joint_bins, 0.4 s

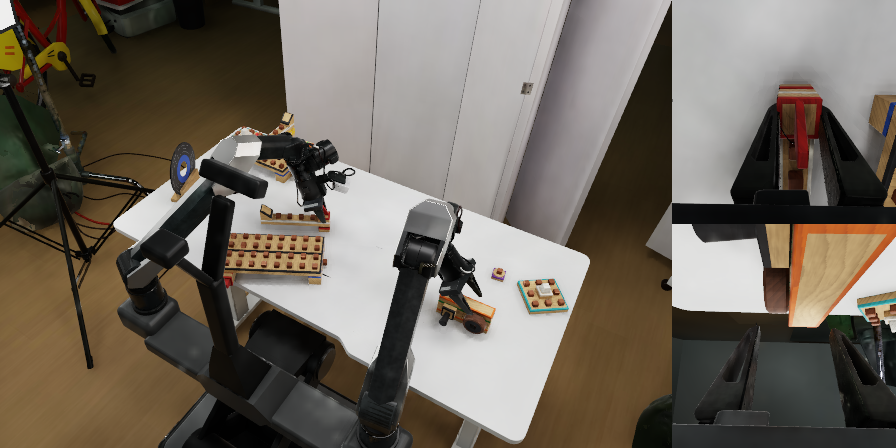R joints 8 125 -85 59 -39 -80, 334 -389 89, 1 -64 -77, 100 1 0, 53. L joints -27 146 -128 57 -11 32, 430 74 54, 15 -29 -94, -87 -49 1, 31. Camera -457 -517 1042, 61 38 -69, 53 -85 0

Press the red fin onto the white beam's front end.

128 128 128 128 128 128 144 128 127 138 121 128 131 0
